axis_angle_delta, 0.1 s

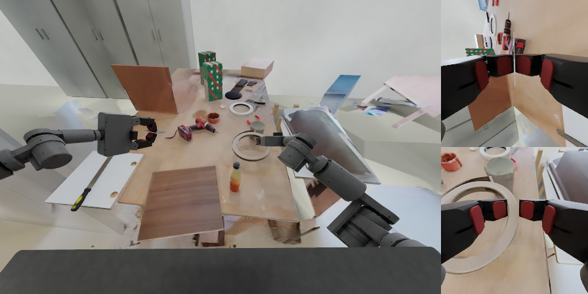R 816 -292 99, 72 -5 -69, -6 -100 1, 3. L 806 374 196, 74 -36 -57, -51 25 -82, 1. Base. Head 0 46. Camera 138 2 737, 71 0 -71, 0 -100 -1

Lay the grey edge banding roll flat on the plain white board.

right position: -0.1 0.2 0.2; rotation: 0.35 -0.89 0.30 0.4; gripper: 0.0
left position: 0.0 0.0 0.0; gripper: 0.0
base: 0.0 0.0 0.0
